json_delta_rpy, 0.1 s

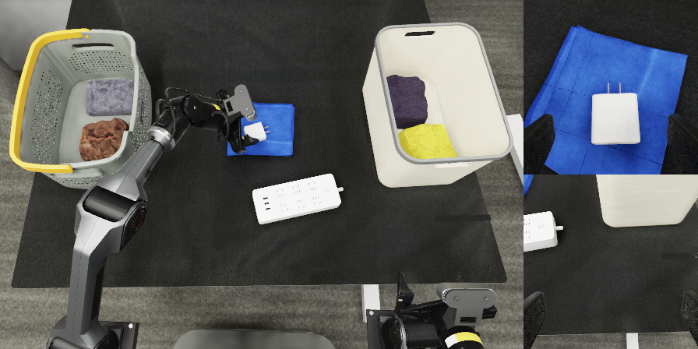R 93 -345 205, 78 -6 -62, -5 -100 3, 106. L 497 -8 86, 24 -58 -78, -96 -27 -9, 84. Camera 36 -21 958, 35 -2 -94, -4 -100 0

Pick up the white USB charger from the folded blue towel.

{"left": {"position": {"x": 1.1, "y": -4.3, "z": -5.2}, "rotation": {"roll": 0.4, "pitch": 0.0, "yaw": 0.2}, "grip": 0.78}}
